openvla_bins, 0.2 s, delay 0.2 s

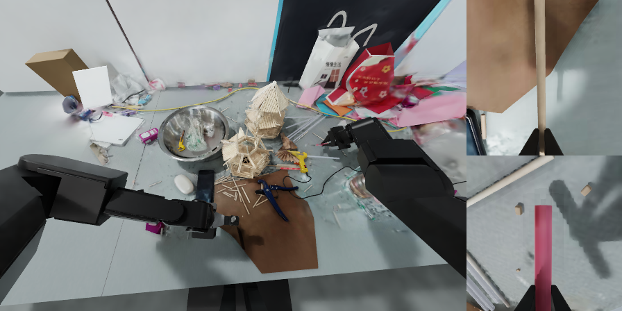R 445 -57 718, -27 25 93, 23 95 -18, 9. L -79 242 527, 10 50 86, -5 86 -50, 3. Base. Camera 650, -1 -49 -87

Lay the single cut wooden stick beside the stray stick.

121 124 109 135 141 120 5 128 124 128 129 129 128 0 128 128 128
